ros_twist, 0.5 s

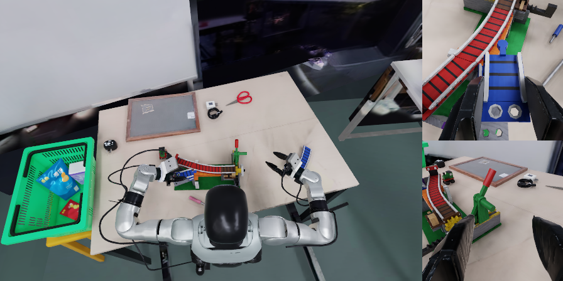R 301 -200 176, 63 76 -16, 77 -64 -2, 54. L 249 167 149, 22 -78 -59, -94 -32 7, 35. Camera -153 31 1095, 51 2 -86, -1 -100 -2

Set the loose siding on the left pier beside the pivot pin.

right_twist: {linear: {x: 0.000, y: 0.001, z: 0.001}, angular: {x: 0.01, y: 0.01, z: 0.02}}
right_gripper: {position: 0.055}
left_twist: {linear: {x: -0.005, y: 0.025, z: -0.039}, angular: {x: 0.24, y: 0.03, z: -0.01}}
left_gripper: {position: 0.000}
